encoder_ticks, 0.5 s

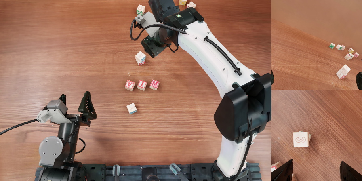R joints 25 119 106 -54 -6 -17, 441 -22 141, 30 25 -92, 68 -74 2, 56. L joints -8 1 1 -6 -3 -23, 240 227 177, 99 -7 -9, -3 -92 39, 91. Camera 64 30 783, 30 1 -95, -1 -100 -2
2333,3397,3251,1436,1984,1860,56,1960,2055,2054,1982,2011,1792,91

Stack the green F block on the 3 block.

2139,3194,2969,1514,2036,2037,56,1960,2055,2054,1982,2011,1792,91
